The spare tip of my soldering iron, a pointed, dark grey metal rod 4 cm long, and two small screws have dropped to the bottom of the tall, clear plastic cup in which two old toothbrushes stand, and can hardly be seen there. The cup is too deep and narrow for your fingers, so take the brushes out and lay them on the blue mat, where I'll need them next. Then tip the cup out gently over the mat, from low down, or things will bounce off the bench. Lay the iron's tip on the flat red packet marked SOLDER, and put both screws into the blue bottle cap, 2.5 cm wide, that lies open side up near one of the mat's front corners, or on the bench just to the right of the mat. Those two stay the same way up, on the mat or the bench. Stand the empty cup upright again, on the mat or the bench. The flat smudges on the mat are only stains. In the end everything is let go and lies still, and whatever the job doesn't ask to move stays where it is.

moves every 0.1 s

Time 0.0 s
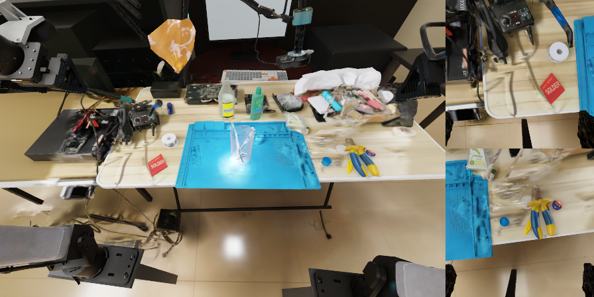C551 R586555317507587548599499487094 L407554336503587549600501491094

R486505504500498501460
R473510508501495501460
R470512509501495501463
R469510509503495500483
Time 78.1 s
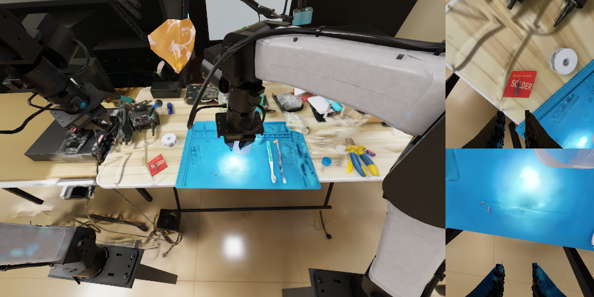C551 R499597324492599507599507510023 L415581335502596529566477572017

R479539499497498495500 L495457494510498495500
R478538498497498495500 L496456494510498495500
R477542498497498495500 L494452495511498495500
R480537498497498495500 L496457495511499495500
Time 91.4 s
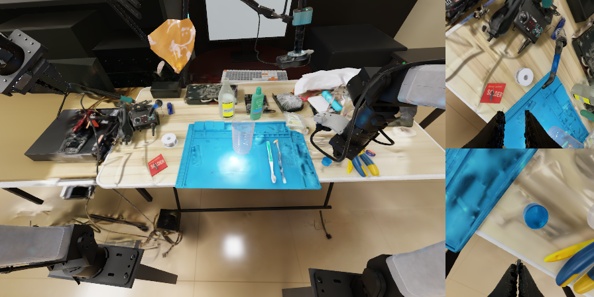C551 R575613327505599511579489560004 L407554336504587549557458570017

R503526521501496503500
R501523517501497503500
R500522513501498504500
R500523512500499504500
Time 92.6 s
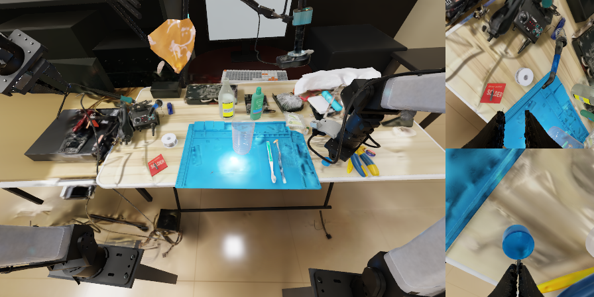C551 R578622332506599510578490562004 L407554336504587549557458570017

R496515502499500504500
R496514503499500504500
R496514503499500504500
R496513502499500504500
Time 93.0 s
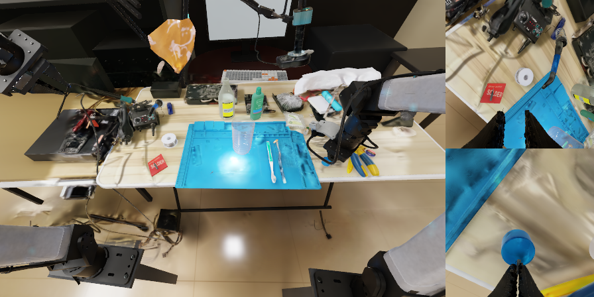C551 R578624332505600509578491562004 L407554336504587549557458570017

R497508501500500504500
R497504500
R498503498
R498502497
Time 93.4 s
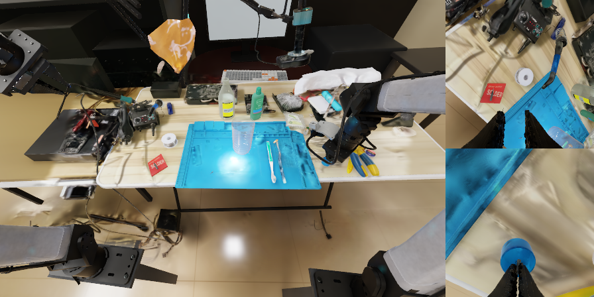C551 R578625333502599510578492562004 L407554336504587549557458570017

R499502497
R500501498
R500501498
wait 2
R500500499499500499514
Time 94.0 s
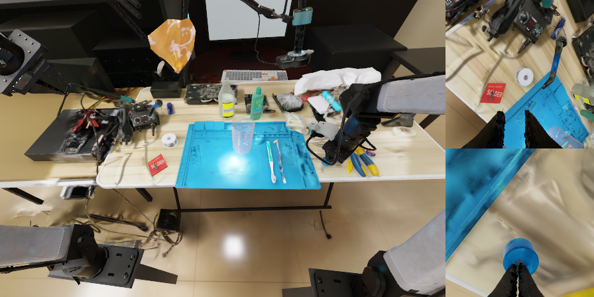C551 R577625333501600509578493562006 L407554336504587549557458570017

R500500499499500499509
R500500499500500499505
hold
hold
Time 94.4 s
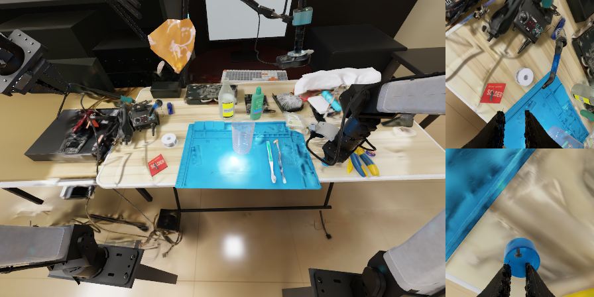C551 R577626332501600509578493562014 L407554336504587549557458570017

hold
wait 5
R493492493500495500500
R486485486500489499500
R476485477500482499510
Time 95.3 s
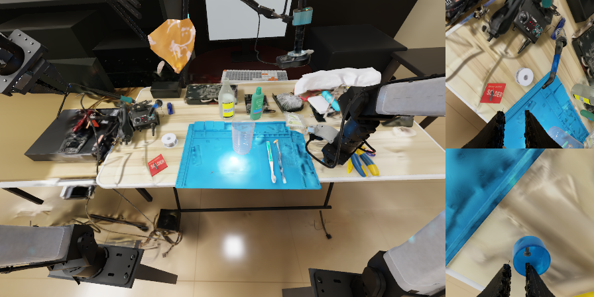C551 R576626330501600508575494565016 L407554336504587549557458570017

R468483472501478499510
R474486475500481499506
R475490474499481499500
R473493471498481499500
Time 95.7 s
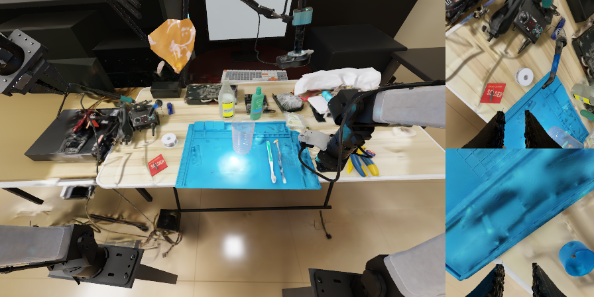C551 R568624324500600509564493577023 L407554336504587549557458570017

R476494473498483499500
R472492475499481499500
R470492476499480499500
R474493478499483499500
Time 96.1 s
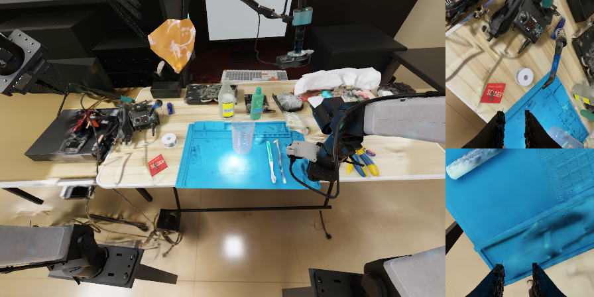C551 R557624316499600508546494589023 L407554336504587549557458570017

R470493479499482498500
R468493480498481498500
R472493483498483498500
R471493484498482498500
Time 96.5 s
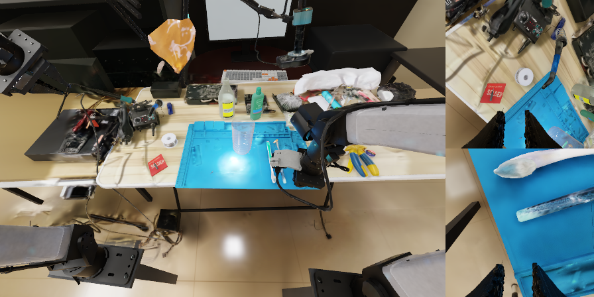C551 R546624312499600507528494596023 L407554336504587549557458570017

R469493487498481498500
R471493488498483498500
R467493492498481498500
R465493498497481498500
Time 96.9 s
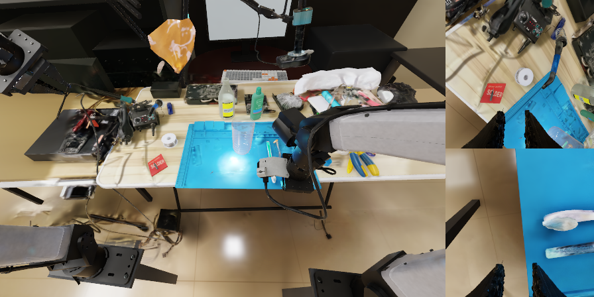C551 R536624309498600506510494599023 L407554336504587549557458570017

R468494500497483498500
R466495501497482498500
R465495501497481497500
R467495501497482497500
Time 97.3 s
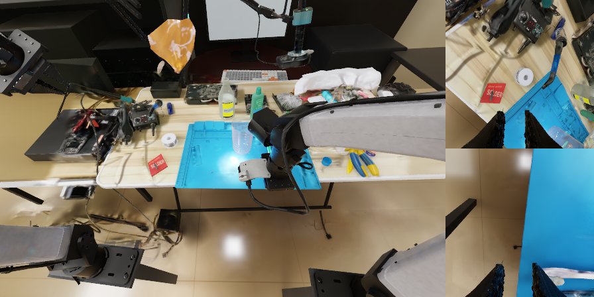C551 R524624310498600505492495600023 L407554336504587549557458570017

R465495503496481497500
R465495505496481497500
R466495506496481497500
R465495507496481497500
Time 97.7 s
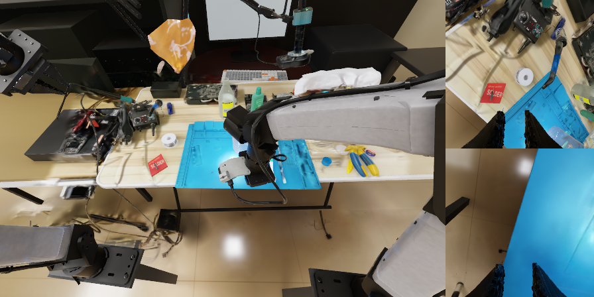C551 R511624314498600504474496597023 L407554336504587549557458570017

R465495508495481496500
R463496510495481496500
R463497510495481495500
R465497508494481495500
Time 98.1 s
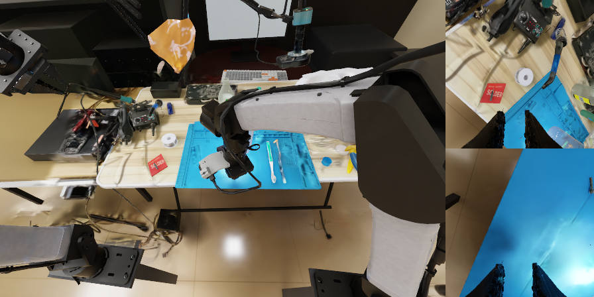C551 R497623321499600503458497591023 L407554336504587549557458570017

R469497506494483495500
R471498506495484496500
R475499505496486496500
R477499504497488497500
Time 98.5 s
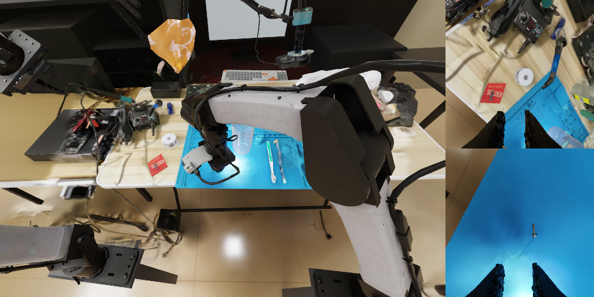C551 R486623327498600503447496585023 L407554336504587549557458570017

R483500501497490497500
R491506497497493497500
R496511495497495496500
R498514494496496496500
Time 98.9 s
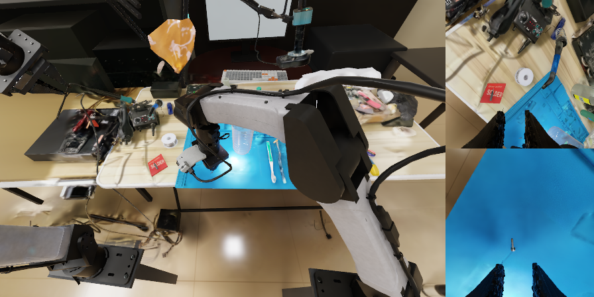C551 R482625329498600503443497582023 L407554336504587549557458570017

R497514495497497497500
R496509496498497498500
R496506496499497499500
R496507497499497499500
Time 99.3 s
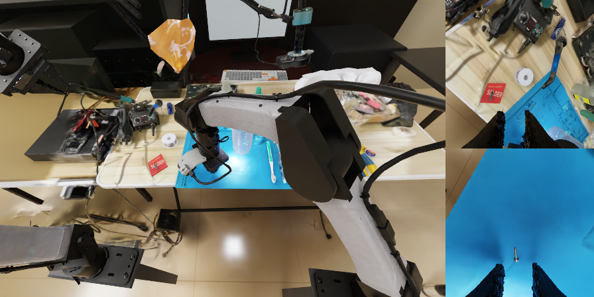C551 R482627328500600501442499582023 L407554336504587549557458570017

R496507497499497499500
R497510496499497499500
R497513496498497499500
R498513495498497498500
R499512495498498498500
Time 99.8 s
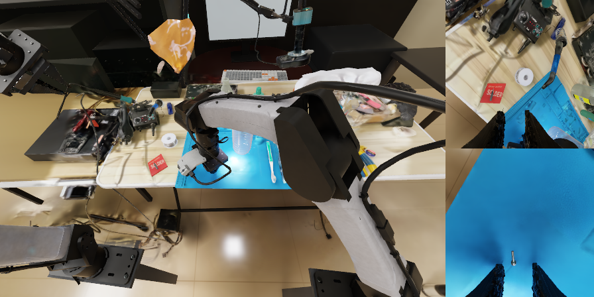C551 R482628328499600501442499581023 L407554336504587549557458570017

R499510495498498498500
R499509495498498498500
R499508495498498498500
R499508495498498498500
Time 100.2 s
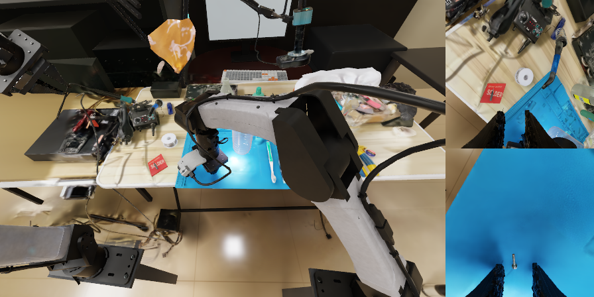C551 R482629328500600501442499581023 L407554336504587549557458570017

R499507495
R499503497
R499502497
R499502497
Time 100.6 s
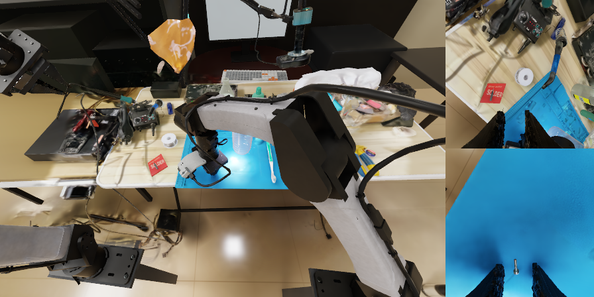C551 R482630328501600501441500581023 L407554336504587549557458570017

R499502497
R499502497
R499502497
R499502497
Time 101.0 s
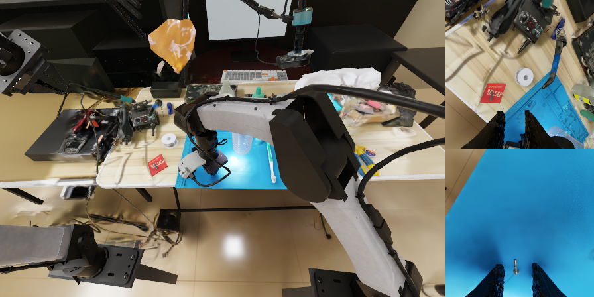C551 R482630328501600501441500581023 L407554336504587549557458570017

R499502497
R499502497
R499502498
R499502497
R499502498499499500494
